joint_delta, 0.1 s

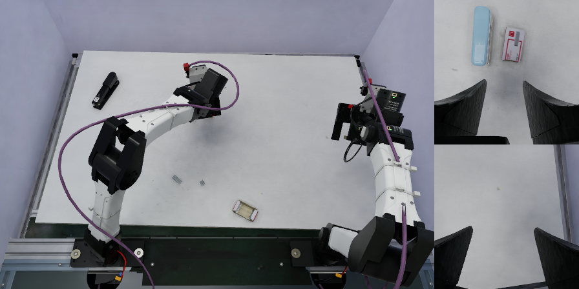R joints -16 68 58 -37 -4 -4, 301 -386 178, 67 -13 -73, -19 -98 0, 94. L joints -38 118 95 -31 -26 -39, 440 47 94, 68 5 -73, 15 -98 8, 55. Camera -175 12 948, 49 -1 -87, 0 -100 1

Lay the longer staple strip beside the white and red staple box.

L481422404500457397499
